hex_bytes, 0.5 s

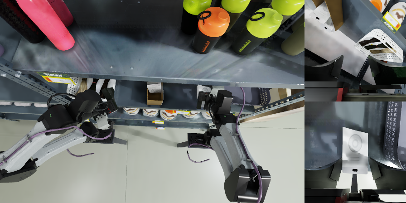R 311 801 269, 1 68 73, 100 -1 0, 87. L -218 637 243, 34 77 54, -82 53 -24, 87. Camera 831, 0 95 31, 100 0 0

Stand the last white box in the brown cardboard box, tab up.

7857F27FC80875E80179F8108007FC8068077EE000
